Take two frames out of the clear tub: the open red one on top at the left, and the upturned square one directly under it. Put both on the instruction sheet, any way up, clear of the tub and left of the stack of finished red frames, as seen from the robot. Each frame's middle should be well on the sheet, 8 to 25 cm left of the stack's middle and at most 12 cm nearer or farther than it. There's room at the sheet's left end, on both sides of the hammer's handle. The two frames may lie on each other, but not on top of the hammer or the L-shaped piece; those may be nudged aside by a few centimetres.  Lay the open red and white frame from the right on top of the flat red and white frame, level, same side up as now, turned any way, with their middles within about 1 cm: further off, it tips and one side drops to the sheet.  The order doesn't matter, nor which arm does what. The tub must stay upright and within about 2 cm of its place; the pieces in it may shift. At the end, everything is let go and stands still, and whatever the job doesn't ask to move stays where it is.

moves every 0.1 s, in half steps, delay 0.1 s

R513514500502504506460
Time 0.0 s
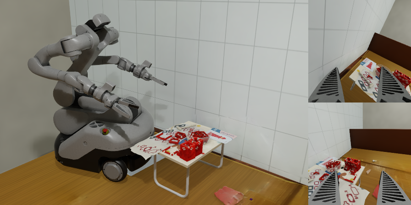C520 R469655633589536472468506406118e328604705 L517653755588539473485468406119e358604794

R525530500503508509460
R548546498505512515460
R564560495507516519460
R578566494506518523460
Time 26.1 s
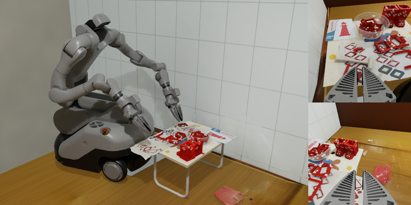C520 R488683632568564465453502412020e360641680 L541707720540581456425501434016e469611826

L521468414496482508500
L526462391495480510500
L531460381493478509500
L532462374493476509500
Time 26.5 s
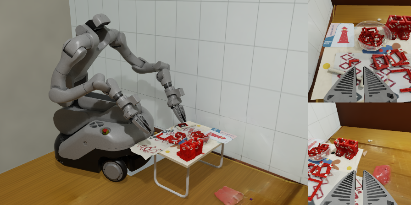C520 R488683632568564465453502412020e360641680 L546702704541582461435497424020e474622810

L530470373493476511500e544518372
L525476377493478511500e545498385
L536478392494478506500
L523484416494484506500
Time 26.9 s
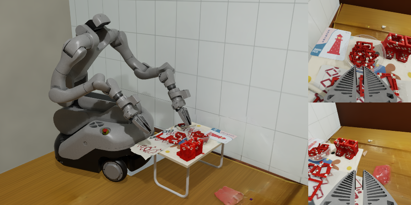C520 R488683632568564465453502412020e360641680 L552698681542584465449490414020e481627787

L516488437495488504500
L510494469498494501500
L502498489
hold
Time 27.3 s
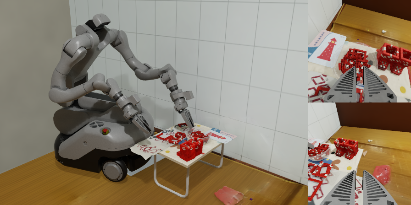C520 R488683632568564465453502412020e360641680 L555696670543584466455487411020e484626776

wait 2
L513510495
L525518487
L531522485
L527520486
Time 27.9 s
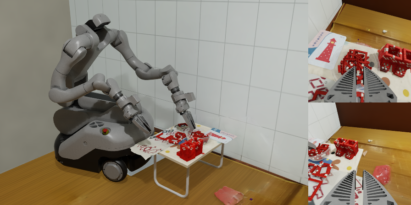C520 R488683632568564465453502412020e360641680 L558699668543584466455487411020e486624774

L524518490500498500500
L518514492
L509512495
L503512497
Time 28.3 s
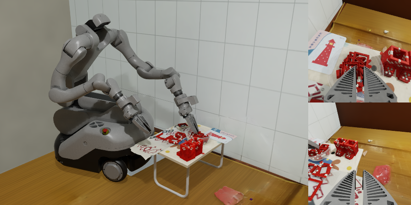C520 R488683632568564465453502412020e360641680 L562703667543584467456487411020e488621771

L500512500
L500512500
L500512500e492508494
L501512502e492508494
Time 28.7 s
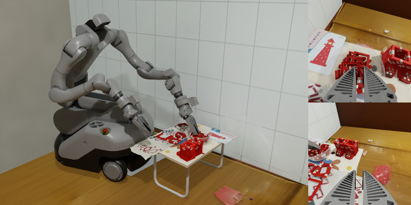C520 R488683632568564465453502412020e360641680 L563704666544583467456487411020e488621771

L491514499
L494514502
L496510501501500502490
L496506501501500502490
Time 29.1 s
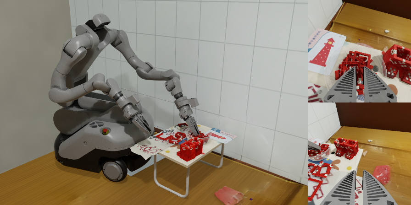C520 R488683632568564465453502412020e360641680 L562706666543584467456487411018e487622770

L498500501500500500495
hold
hold
hold
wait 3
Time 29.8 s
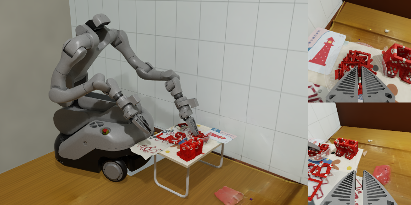C520 R488683632568564465453502412020e360641680 L562707666543584467456487411009e487622770

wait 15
L498488501
L499474503
L497458503
L497448503
L496454499
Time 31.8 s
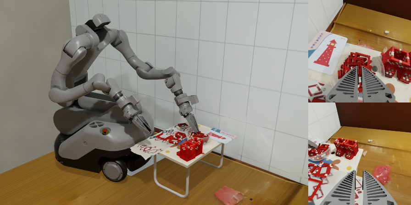C520 R488683632568564465453502412020e360641680 L562699668543584467457487411009e487622771

L495462498
L497478497
L499492496
L499498496
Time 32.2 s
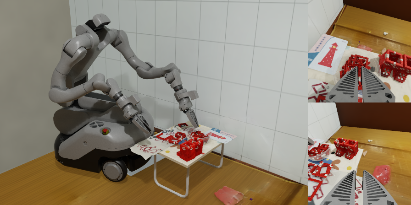C520 R488683632568564465453502412020e360641680 L562694668543584467457487411009e487622771

L499498496
L499498496
L499498496
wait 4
L500500500500500500491
L500500500500500500491
hold
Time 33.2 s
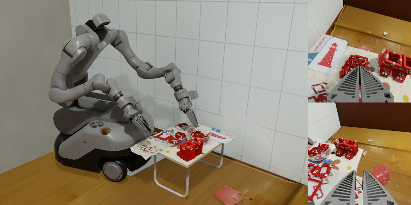C520 R488683632568564465453502412020e360641680 L562694668543584467456487411000e487622771

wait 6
L501514497500500500521
L502528493500502500521
L506538500500500500516
L510536503
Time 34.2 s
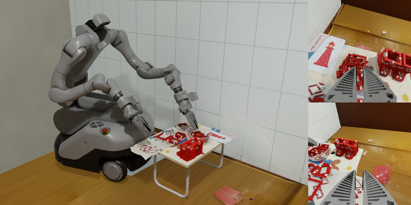C520 R488683632568564465453502412020e360641680 L561697666542584466455486412019e487622771

L508532504
L508522504
L508518506
L508516506
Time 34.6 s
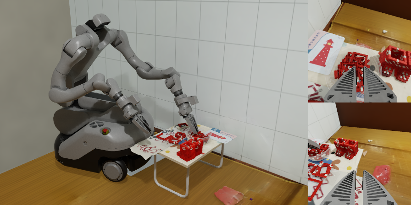C520 R488683632568564465453502412020e360641680 L561702665542584465455486412020e487622771

L506516506
L506514506
L506516506
L505512507
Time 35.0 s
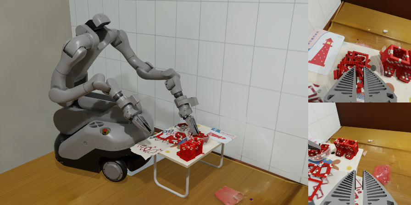C520 R488683632568564465453502412020e360641680 L561705665542584465455486412020e487622770

L505510507
L506510506
L505510507502500499490
L505508507502500499490
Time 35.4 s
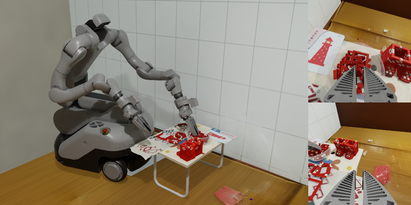C520 R488683632568564465453502412020e360641680 L561706665542584465455486412017e487622770

L506504506502500499495
L505504507
L504504505
L502504506
